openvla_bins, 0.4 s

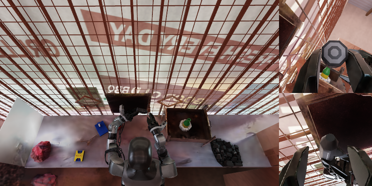R 62 153 973, -34 -74 58, -21 66 72, 50. L -9 115 992, 83 -48 -28, 1 52 -85, 31. Camera 1191, -2 -54 -84

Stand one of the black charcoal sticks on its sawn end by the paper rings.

128 128 129 128 128 128 156 128 128 128 128 128 128 0
